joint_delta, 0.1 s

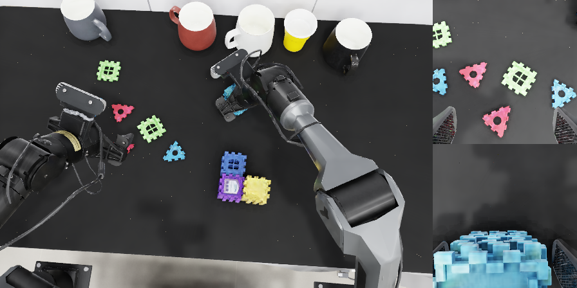R joints 26 127 -97 7 45 -18, 446 -51 13, 28 24 -93, 66 -75 0, 83. L joints -24 71 -52 4 41 -3, 301 192 149, 52 -19 -83, -36 -93 -1, 81. Camera 98 -28 798, 28 2 -96, 8 -100 0

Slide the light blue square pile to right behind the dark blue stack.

R500500500500499500495 L500500500500500500501
